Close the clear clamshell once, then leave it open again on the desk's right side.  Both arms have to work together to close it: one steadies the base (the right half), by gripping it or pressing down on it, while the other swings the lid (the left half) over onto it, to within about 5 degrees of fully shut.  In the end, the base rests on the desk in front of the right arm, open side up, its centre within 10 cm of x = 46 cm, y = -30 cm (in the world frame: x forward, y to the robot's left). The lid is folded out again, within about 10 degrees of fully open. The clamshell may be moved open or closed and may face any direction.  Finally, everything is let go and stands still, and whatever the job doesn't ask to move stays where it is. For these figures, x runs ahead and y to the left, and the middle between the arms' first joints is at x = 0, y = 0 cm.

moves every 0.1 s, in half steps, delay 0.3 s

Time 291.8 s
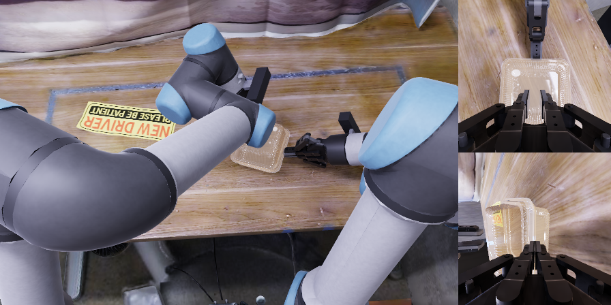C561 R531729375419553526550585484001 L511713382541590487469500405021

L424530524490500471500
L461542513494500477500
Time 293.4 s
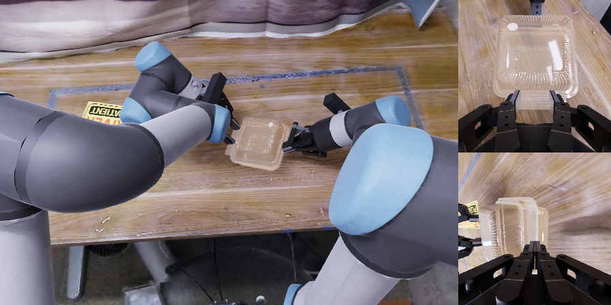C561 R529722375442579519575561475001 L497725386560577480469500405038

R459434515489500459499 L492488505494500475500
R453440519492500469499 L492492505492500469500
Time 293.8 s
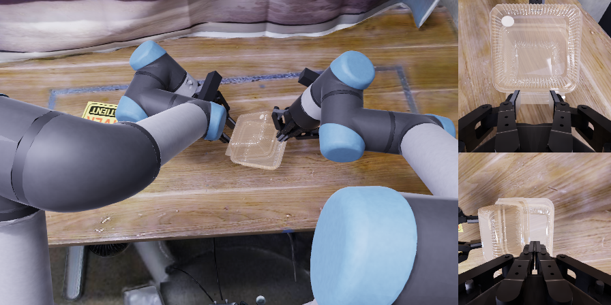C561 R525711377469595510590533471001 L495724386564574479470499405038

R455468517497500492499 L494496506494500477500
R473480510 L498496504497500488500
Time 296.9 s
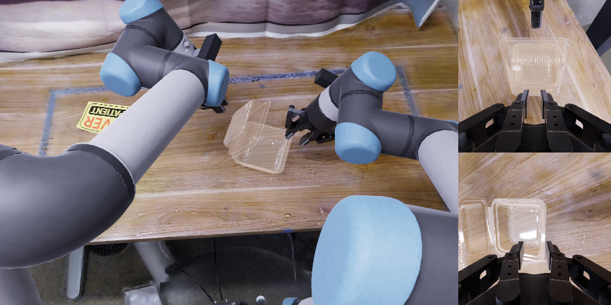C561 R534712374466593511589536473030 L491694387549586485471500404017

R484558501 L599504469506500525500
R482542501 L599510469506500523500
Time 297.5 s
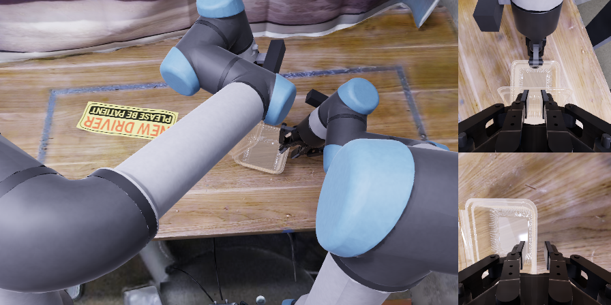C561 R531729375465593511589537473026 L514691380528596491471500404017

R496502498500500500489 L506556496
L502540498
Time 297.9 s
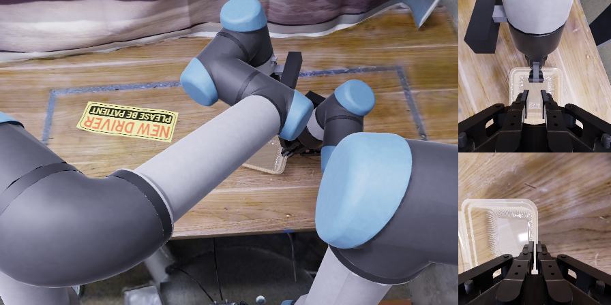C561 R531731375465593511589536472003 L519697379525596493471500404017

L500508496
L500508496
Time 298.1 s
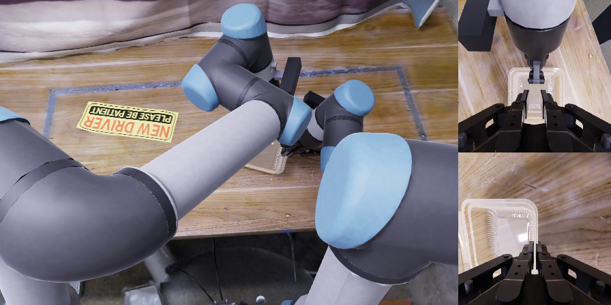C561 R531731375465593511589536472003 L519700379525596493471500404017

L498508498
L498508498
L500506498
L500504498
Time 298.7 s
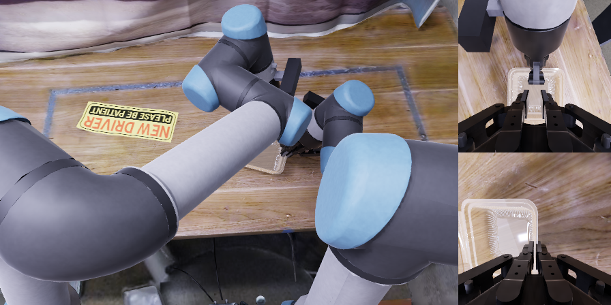C561 R530731375465593511589536472003 L520701379525597492471500404017

L498504498
L498504500
L500504500
L500504500
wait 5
L478500504
L457498509
L431488517498502494500
L422478522497500488500
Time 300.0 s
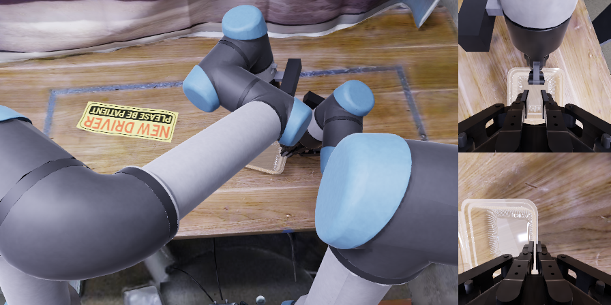C561 R530731375465593511589536472003 L519701379525597492471500404017

L408480527495500482500
L402486529493500481500
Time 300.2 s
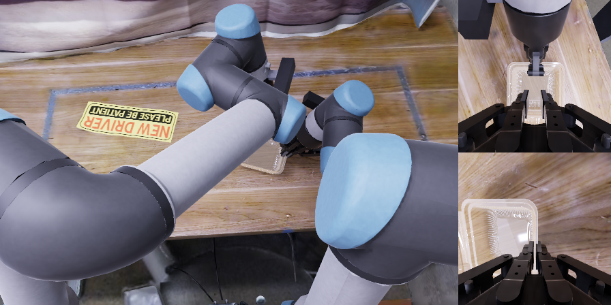C561 R530731375465593511589536472003 L516701379525597492471500404017

L397504531493500479500
L397516531493500479500
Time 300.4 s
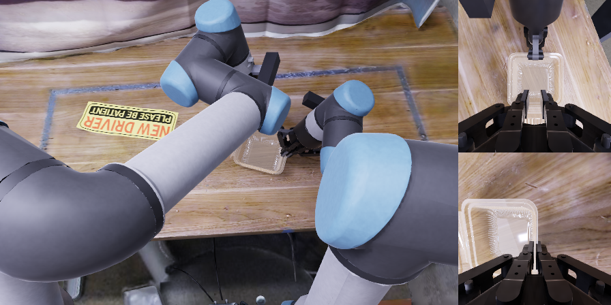C561 R530731375465593511589536472003 L508699382529595491470500404017

L406534527495500482500
L414540526495500486500
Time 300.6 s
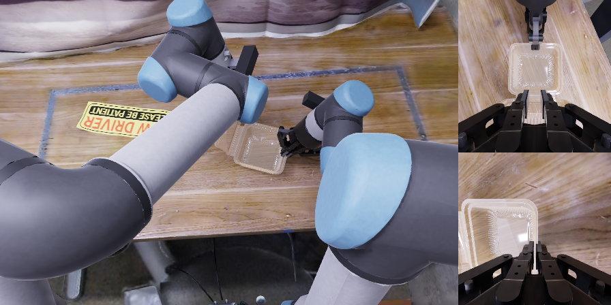C561 R530731375465593511589536472003 L499698385535593489470500405017

L426544521499500492500
L434542519
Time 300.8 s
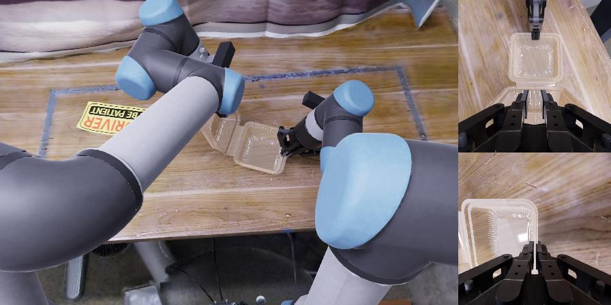C561 R530731375465593511589536472003 L490700388541591487470500404017

R502496498 L420522524
R506490496 L399504531
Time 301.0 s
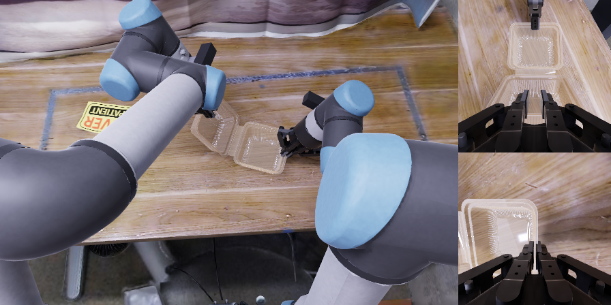C561 R530731375465593511589536472003 L482704390544589486470500404017

R508484497 L405474531500500502540
R510480499 L428460523502500504540
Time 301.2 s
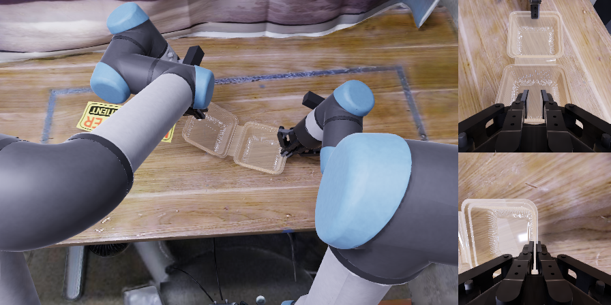C561 R530731375465593511589536472003 L476708392545588486470500405017

R510482501 L455450515502500506540
R510482501 L465450511504500504540
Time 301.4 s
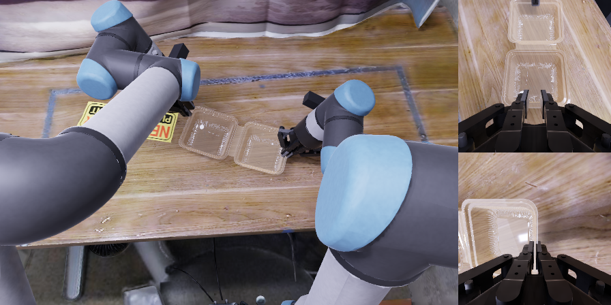C561 R531730375465593511589536472003 L467707394545588486470500405018

R508488503 L483466507502500502540
R506490504 L492482503502500500531
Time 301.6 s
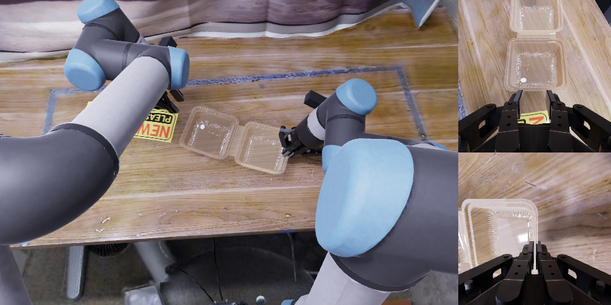C561 R531729374465593510589536472003 L461704396543589486470499405036

R504494504 L498492500500500500520
R504494504 L498494502502500500509
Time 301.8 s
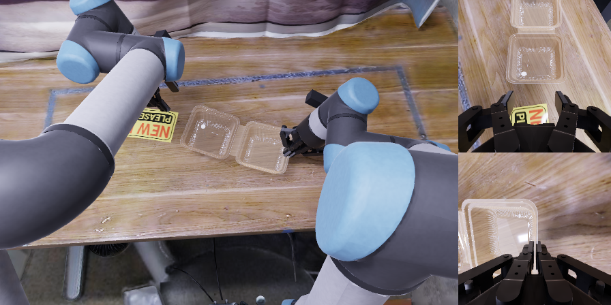C561 R532728374465593510589536472003 L459700397542590486470499405059

R504494504 L498494502
R504496504 L498494502
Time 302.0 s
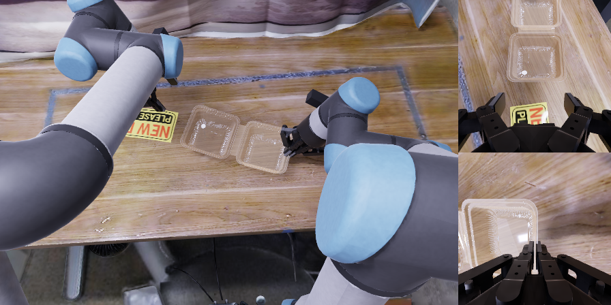C561 R532728374465593510589536472003 L458699397542590486470499405080

R502498502 L498494500
L498494500
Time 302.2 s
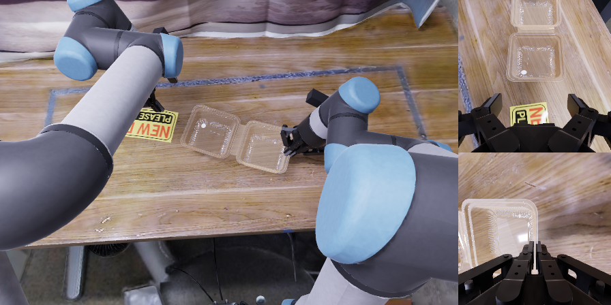C561 R532727374465593511589536472003 L458699397542590486470499405085

L498494500
L498494500
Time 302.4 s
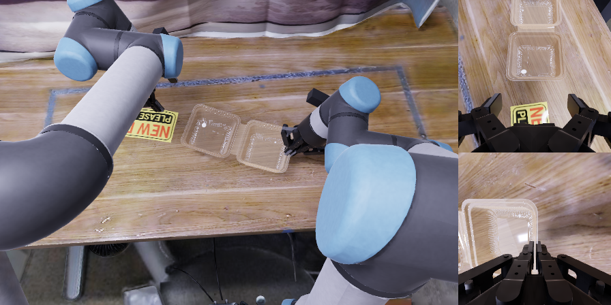C561 R532727374465593511589536472003 L458699397542590487470500405085

L500496500
hold
hold
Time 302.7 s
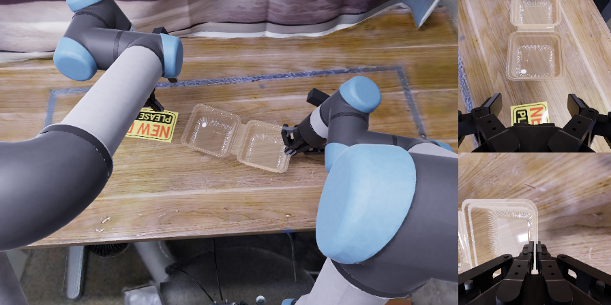C561 R532727374465593511589536472003 L458699397542590487470500405085

hold
R532492496
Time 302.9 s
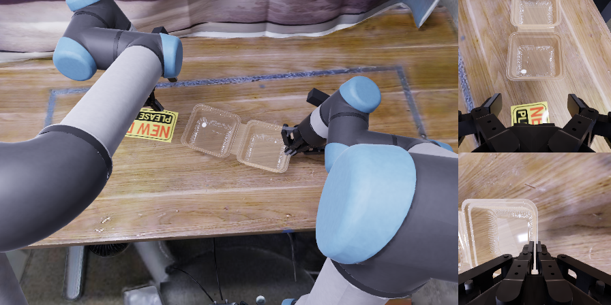C561 R532727374465593511589536472003 L458699397542590487470500405085

R565486491
R609488484
R628496479
R648500477
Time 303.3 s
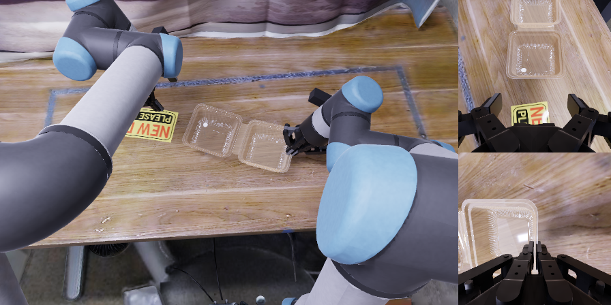C561 R535726374465593511589536472003 L458699397542590487470500405085

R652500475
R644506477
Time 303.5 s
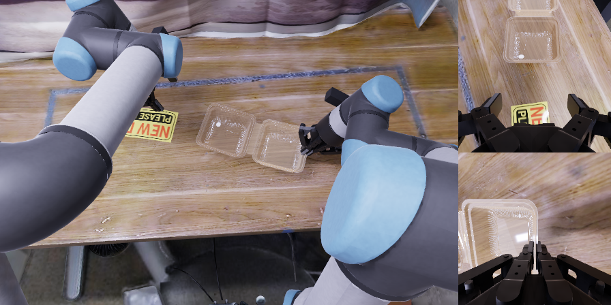C561 R545725373465593511589536472003 L458699397542590487470500405085

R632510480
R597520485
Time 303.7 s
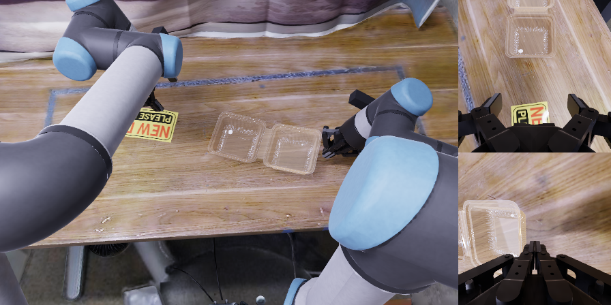C561 R559725371465593511589537472001 L458699397542590487470500405085

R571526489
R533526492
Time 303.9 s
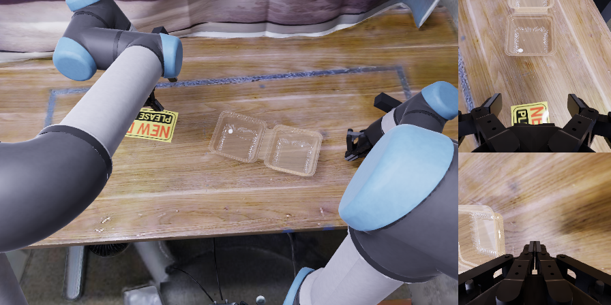C561 R572725369465593511589537472001 L458699397542590487470500405085

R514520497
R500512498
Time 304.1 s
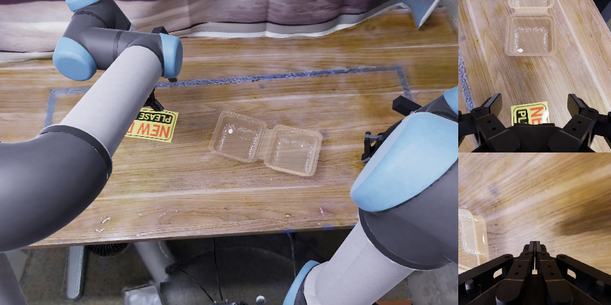C561 R581727367465593511589536472001 L458699397542590487470500405085

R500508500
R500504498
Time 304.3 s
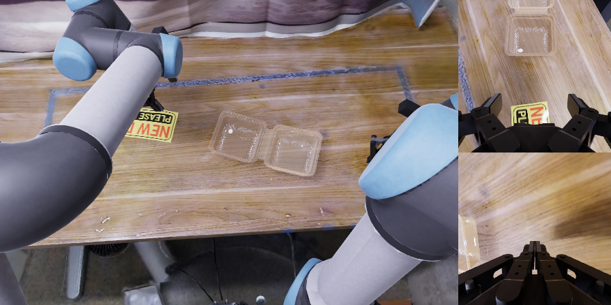C561 R584729367465593511589537472001 L458699397542590487470500405085

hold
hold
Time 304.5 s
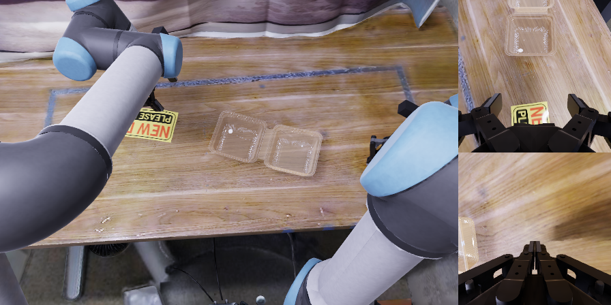C561 R584730367465593511589536472001 L458699397542590487470500405085

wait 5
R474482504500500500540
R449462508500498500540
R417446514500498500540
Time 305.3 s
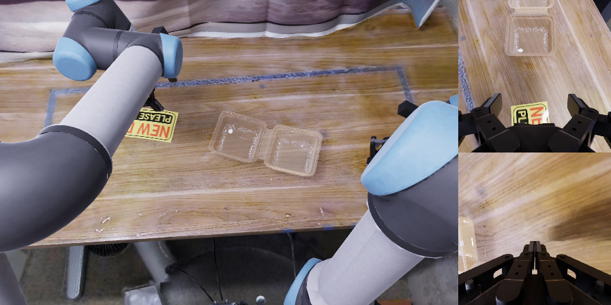C561 R584730367465593511589536472001 L458699397542590487470500405085

R402444517500498500540
R392452520500498500540
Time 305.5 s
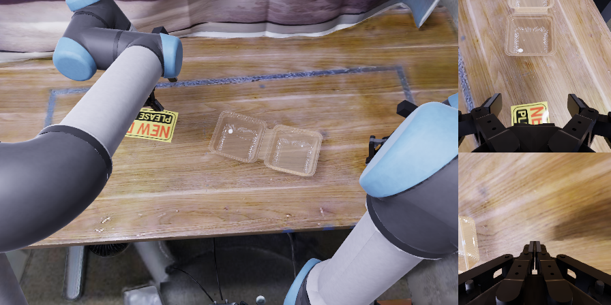C561 R581729367465593511589536472007 L458699397542590487470500405085

R396458520500498500540
R419478516500498500537
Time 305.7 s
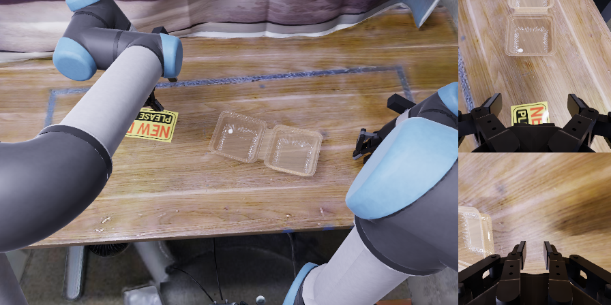C561 R574724368465593510589536473030 L458699397542590487470500405085

R441490512502498500526
R471500506502500500515
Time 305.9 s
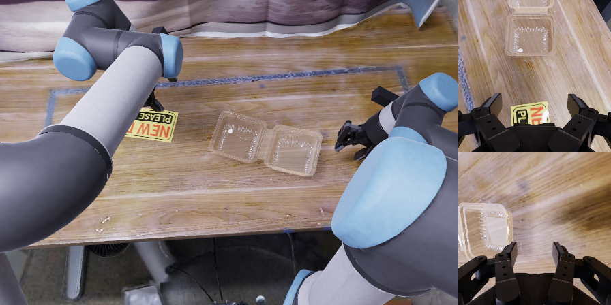C561 R564720370465593510589536473053 L458699397542590487470500405085

R488498503
hold
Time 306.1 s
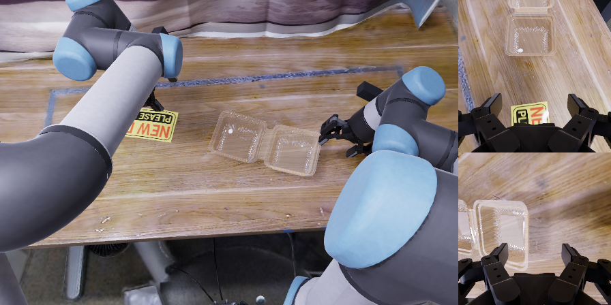C561 R557718371465593509589536474076 L458699397542590487470500405085

hold
hold
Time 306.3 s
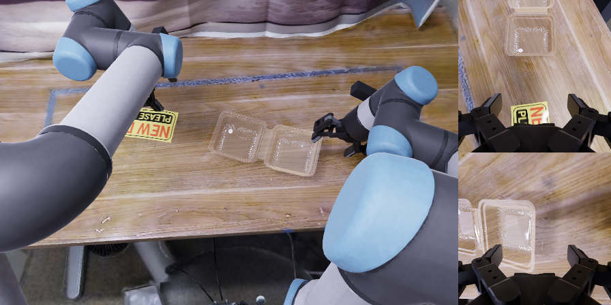C561 R555718372465593510589536474084 L458699397542590487470500405085

hold
R492508499500500500460
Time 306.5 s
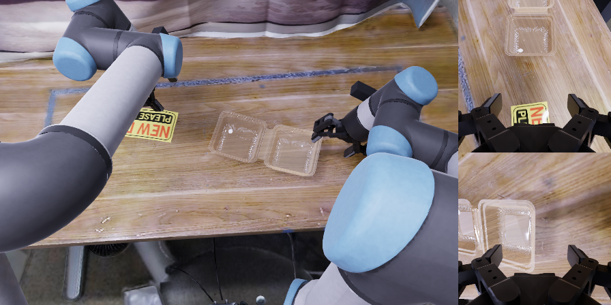C561 R555718372465593510589536474085 L458699397542590487470500405085

R488516499500502500460
R482528499500502500460
R482532501500502500460
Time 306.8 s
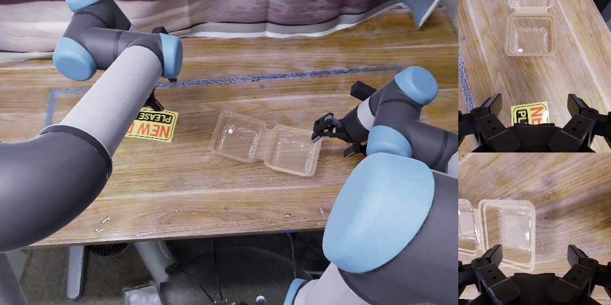C561 R555718372465593510589536474084 L458699397542590487470500405085

R480540501500500500470
R482542503500500500482
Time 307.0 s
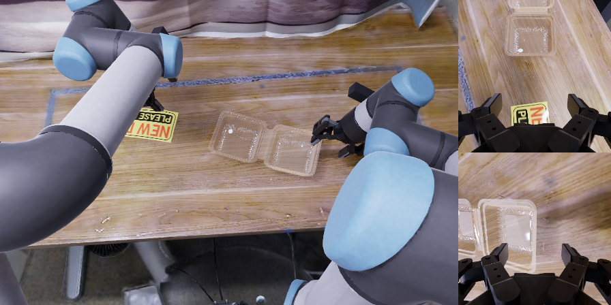C561 R554720372465593510589536473063 L458699397542590487470500405085

R484538501500500500495
R488532501
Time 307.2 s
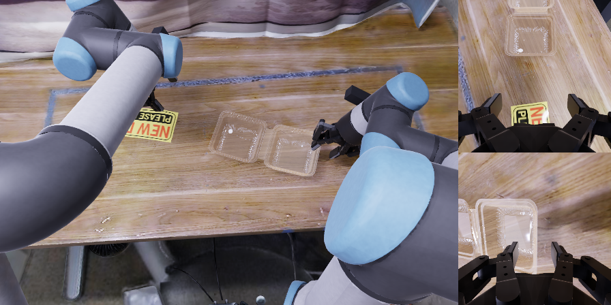C561 R552723372465593511589536473037 L458699397542590487470500405085

R492518499500500500475
R496510500500500500475
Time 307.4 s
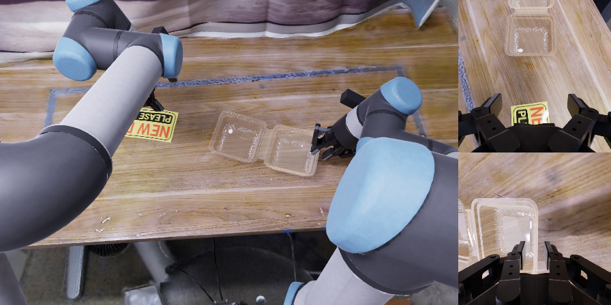C561 R550726372465593511589536473025 L458699397542590487470500405085

R498502500500500500475
R498502498498500500489
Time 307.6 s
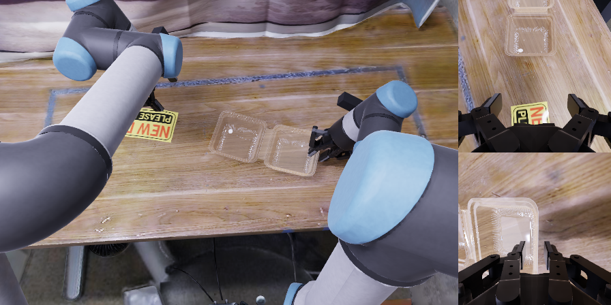C561 R550729372465593511589536473025 L458699397542590487470500405085

hold
hold
